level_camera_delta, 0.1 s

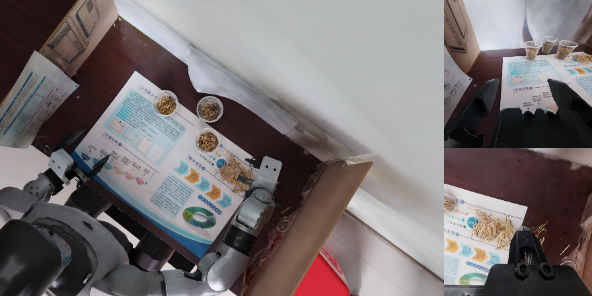R 84 1158 6, 7 94 34, 94 5 -33, 1. L -324 1111 93, 68 30 66, 69 1 -72, 81. Camera 1187, -1 100 8, 100 1 0

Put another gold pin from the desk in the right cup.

R503492504503500500499 L500500500
